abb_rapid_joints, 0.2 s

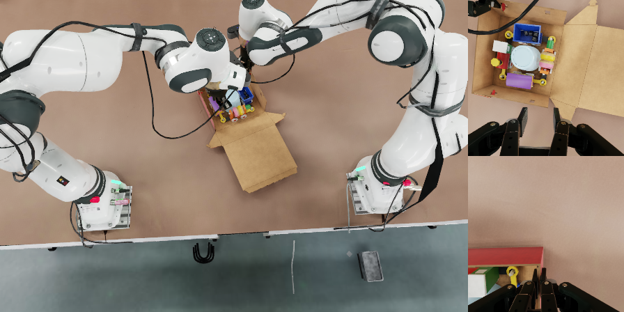R joints 21 35 25 -104 -19 135 37, 462 -72 79, 0 0 -100, 34 -94 0, 6. L joints -40 2 -25 -129 5 132 -8, 245 54 208, 6 0 -100, -87 -49 -5, 40. Camera -255 16 1139, 31 0 -95, -6 -100 -1
T_ROB_R: MoveAbsJ [20.8,34.9,25.4,-104.4,-19.2,135.0,36.6], vmax, fine, tool0;
T_ROB_R: g_MoveTo 6.2;
T_ROB_L: MoveAbsJ [-39.9,2.4,-25.0,-128.9,5.4,131.9,-7.8], vmax, fine, tool0;
T_ROB_L: g_MoveTo 40.4;

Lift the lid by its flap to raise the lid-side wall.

T_ROB_R: g_MoveTo 0.1;
T_ROB_L: MoveAbsJ [-44.6,0.1,-28.7,-131.0,17.0,131.9,-21.5], vmax, fine, tool0;
T_ROB_L: g_MoveTo 19.6;
